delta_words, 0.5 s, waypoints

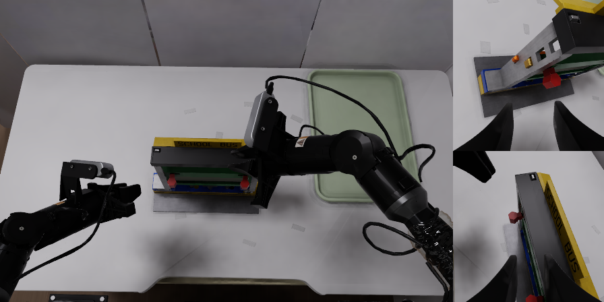R 23 633 236, -73 65 20, 24 -2 97, 19. L -183 725 206, 55 65 52, 83 -50 -25, 31. Camera 929, 1 93 37, 100 -1 0

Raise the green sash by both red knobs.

R right 26 down 33 near 45 tipaway 4 cw 21 tipleft 10 open 1 L right 36 down 21 near 16 tipaway 22 cw 5 tipleft 12 close 5
